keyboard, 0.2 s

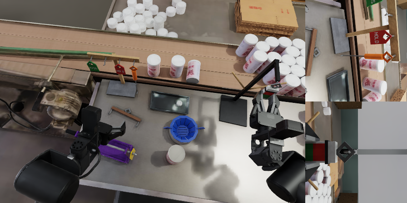R 401 530 273, 24 -6 97, 97 0 -24, 34. L -158 613 224, 23 58 78, 95 2 -30, 107. Camera 785, 0 90 43, 100 0 0

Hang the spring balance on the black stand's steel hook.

R> f4 x34
